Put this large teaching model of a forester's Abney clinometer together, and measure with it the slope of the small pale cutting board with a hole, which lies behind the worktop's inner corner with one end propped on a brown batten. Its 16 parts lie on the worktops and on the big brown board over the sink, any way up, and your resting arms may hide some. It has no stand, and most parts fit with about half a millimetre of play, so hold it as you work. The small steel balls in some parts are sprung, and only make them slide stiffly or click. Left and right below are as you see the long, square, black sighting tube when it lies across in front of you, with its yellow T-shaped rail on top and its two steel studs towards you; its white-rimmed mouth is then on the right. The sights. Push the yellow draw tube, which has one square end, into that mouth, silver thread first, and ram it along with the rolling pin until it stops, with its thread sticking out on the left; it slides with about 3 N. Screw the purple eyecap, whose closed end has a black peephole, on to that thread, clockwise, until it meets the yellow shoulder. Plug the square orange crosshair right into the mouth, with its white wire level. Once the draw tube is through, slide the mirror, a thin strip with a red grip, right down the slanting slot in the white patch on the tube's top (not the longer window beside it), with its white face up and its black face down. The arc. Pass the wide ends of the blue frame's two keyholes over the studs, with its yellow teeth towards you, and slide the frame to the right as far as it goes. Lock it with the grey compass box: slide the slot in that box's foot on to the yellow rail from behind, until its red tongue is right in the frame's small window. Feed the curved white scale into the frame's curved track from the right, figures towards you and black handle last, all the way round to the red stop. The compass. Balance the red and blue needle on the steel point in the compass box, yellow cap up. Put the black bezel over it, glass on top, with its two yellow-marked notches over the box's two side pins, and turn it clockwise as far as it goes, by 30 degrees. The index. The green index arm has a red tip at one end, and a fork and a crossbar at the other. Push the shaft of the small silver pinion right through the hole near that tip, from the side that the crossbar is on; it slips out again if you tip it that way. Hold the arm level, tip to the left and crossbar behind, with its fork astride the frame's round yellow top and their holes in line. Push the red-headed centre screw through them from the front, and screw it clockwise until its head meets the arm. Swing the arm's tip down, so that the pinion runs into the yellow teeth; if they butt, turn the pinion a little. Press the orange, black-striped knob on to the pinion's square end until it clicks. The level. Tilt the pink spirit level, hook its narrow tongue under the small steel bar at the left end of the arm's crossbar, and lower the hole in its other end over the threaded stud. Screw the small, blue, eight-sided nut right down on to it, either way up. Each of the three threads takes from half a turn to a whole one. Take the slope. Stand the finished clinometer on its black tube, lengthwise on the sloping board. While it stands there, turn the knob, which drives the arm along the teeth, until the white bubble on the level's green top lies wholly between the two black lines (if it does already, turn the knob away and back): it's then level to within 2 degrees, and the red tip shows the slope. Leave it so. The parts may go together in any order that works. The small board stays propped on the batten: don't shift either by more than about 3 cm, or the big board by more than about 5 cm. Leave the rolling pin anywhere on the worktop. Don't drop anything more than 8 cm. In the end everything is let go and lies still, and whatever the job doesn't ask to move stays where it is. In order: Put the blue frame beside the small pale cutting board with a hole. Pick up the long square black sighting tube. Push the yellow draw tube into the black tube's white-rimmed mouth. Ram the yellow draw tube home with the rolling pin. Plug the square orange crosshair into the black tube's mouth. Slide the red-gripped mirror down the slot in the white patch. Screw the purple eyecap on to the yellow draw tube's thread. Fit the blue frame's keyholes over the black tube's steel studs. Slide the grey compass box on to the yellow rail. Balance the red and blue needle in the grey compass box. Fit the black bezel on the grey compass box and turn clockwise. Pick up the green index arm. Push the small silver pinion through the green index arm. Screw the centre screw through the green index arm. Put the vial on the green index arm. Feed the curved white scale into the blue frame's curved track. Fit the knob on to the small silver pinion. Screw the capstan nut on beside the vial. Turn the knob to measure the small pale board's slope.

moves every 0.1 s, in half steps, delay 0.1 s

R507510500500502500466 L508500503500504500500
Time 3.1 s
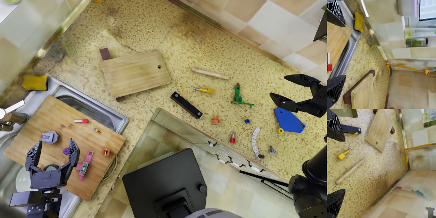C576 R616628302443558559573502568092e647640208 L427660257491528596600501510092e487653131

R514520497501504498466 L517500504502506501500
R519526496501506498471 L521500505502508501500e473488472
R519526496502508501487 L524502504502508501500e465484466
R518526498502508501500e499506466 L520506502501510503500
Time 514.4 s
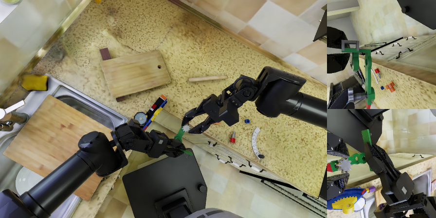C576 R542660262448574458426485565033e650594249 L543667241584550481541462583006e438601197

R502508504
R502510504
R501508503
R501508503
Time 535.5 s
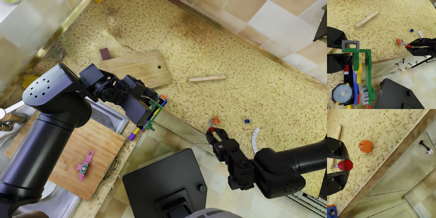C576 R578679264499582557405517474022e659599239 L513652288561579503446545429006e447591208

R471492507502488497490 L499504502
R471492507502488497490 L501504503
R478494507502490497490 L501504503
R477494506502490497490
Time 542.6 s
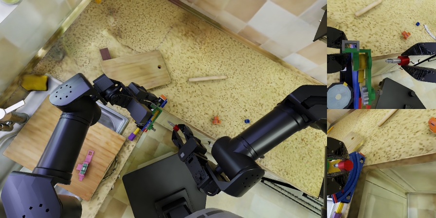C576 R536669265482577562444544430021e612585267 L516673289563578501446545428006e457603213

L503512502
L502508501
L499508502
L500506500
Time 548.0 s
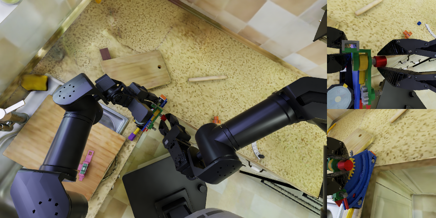C576 R523670275483577561446545429022e599576268 L516675290563578501446544428006e459604214

R494498505
R493498507
R494498505
R495498504
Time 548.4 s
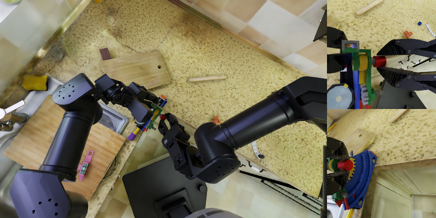C576 R523670276484578561446545429022e598575268 L516675290563578501446544428006e459604214

R495498504
R495498504
R495498504
R495498504
R495498504
R495498504
R495498504
R495498504
R495498504
R495498504
R495498504
R495498504
R498498503502500501514
R502500501500500500508
R501498503505494506506
R502500501511490515500
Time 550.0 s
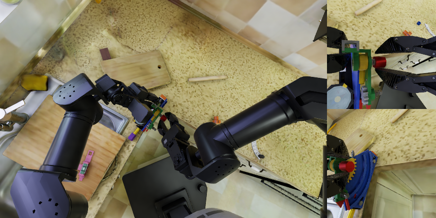C576 R522669276482577562446545429028e599576268 L517675290563578501446545429006e459604214

R504504498515488520500
R506506495516486523500
R508506496516484523500
R509508494516484523500
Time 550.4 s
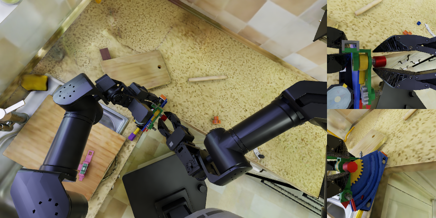C576 R521668277464564568446545429028e607580268 L517675290563578501446545429006e459604214

R509510494516486523500
R509510494516486523500
R509510494517486521500
R511510495517486521500
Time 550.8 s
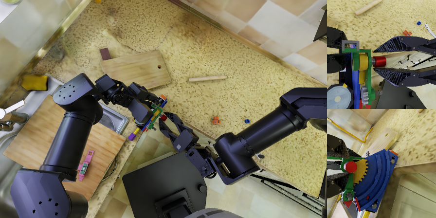C576 R521667277446546570446545429028e616588266 L517675290563578501446544428006e459604214

R509512497516484523500
R510512500517484524500
R510512500518486522500
R510512500517486521500
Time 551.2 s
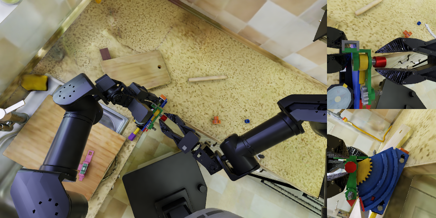C576 R520667276431525568446545428028e623595264 L516675290563578501446544428006e459604214

R510512500517486521500
R509512501517488521500
R509512501513490516500
R506510499509492511500
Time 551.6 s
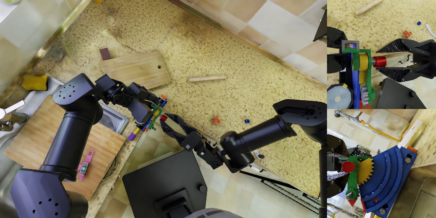C576 R521667276421503561446545428028e625603261 L516675290563578501446544428006e459604214

R503504499505496506495
R500504500502500501495
R500500500500500500492
R500500500500500500492
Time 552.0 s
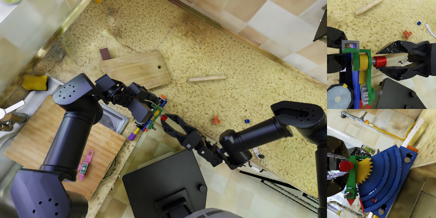C576 R522668276420500560447545429025e625606260 L516675290563578501446544428006e459604214

R500500500500500500492
R502500501500500500492
R502500501500500500495
R502500501500500500495
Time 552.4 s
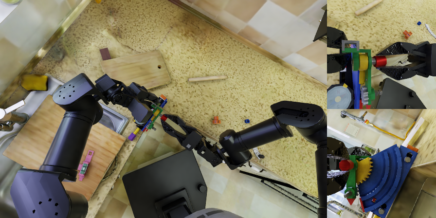C576 R521668275420500560447545428022e625606260 L516675290563578501446544428006e459604214

R502500501500500500506
hold
hold
hold
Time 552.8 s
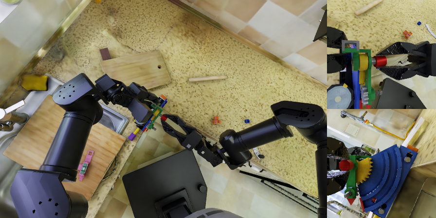C576 R522668275420500560447545428022e625606260 L516675290563578501446544428006e459604214

R499500502
hold
R499500502485502511500
R499500502470502523500
R499500502463500528500
R499500502465500527500
R499500502466500525500
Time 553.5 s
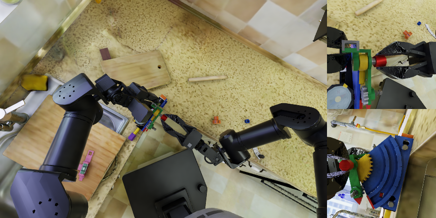C576 R521668276420500560441517421022e626610258 L516675290563578501446544428006e459604214

R499500502467500526500
R499500502467502526500
R497502501469502524500
R497502501470500523500
